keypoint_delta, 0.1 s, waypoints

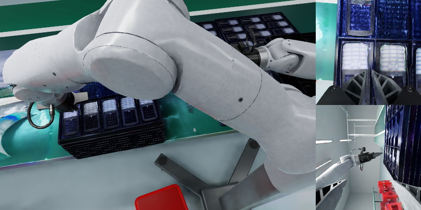R 166 488 481, -98 0 -19, 0 100 0, 65. L -278 573 358, -6 97 25, 97 0 23, 8. Camera 762, -1 83 56, 100 1 0

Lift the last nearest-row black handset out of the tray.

R500500500499495500499504499 L502520499495500499504500502
